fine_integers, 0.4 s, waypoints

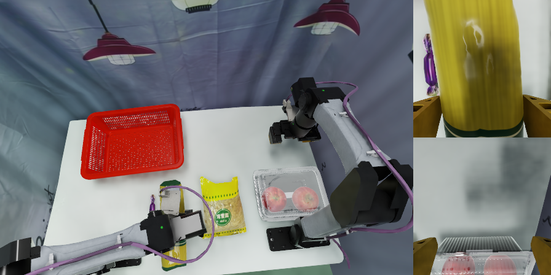R 305 -320 125, 0 0 -100, -4 -100 0, 92. L 100 96 65, 33 4 -94, -5 -100 -6, 77. Camera 32 -19 803, 42 -3 -91, -9 -100 -1
30495,-32021,12540,31364,-620,-46,9194,10027,9591,6522,-30448,897,-5187,7656

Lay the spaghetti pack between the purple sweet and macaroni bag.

30482,-32028,12552,31349,-619,-62,9208,13299,8256,3829,-30784,236,-5923,3682
